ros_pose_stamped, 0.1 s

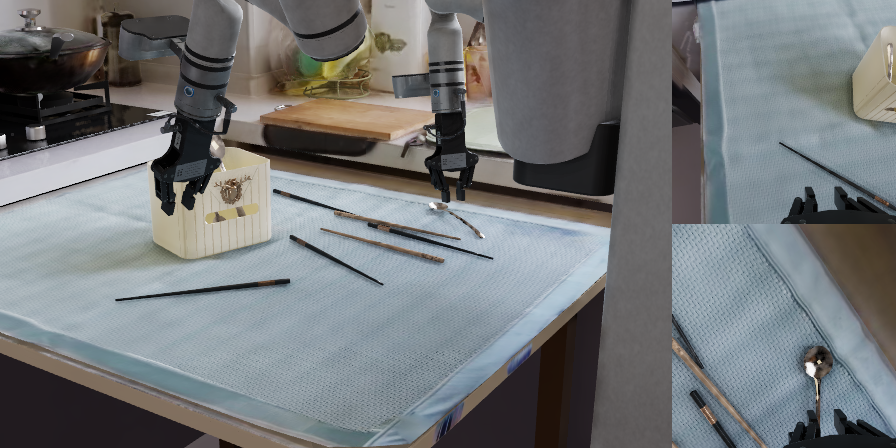R 248 -208 45, -14 10 -98, -58 -82 0, 21. L 371 327 153, 37 -8 -92, -21 -98 0, 24. Camera -435 1183 511, 52 -79 -32, -84 -55 -1
right_pose: {position: {x: 0.2480, y: -0.2078, z: 0.0445}, orientation: {x: -0.949, y: 0.301, z: 0.083, w: 0.028}}
right_gripper: {position: 0.0209}
left_pose: {position: {x: 0.3712, y: 0.3269, z: 0.1529}, orientation: {x: 0.976, y: -0.102, z: 0.193, w: 0.021}}
left_gripper: {position: 0.0241}

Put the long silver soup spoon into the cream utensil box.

right_pose: {position: {x: 0.2472, y: -0.2090, z: 0.0384}, orientation: {x: -0.949, y: 0.303, z: 0.083, w: 0.028}}
right_gripper: {position: 0.0204}
left_pose: {position: {x: 0.3710, y: 0.3268, z: 0.1528}, orientation: {x: 0.975, y: -0.102, z: 0.194, w: 0.022}}
left_gripper: {position: 0.0243}
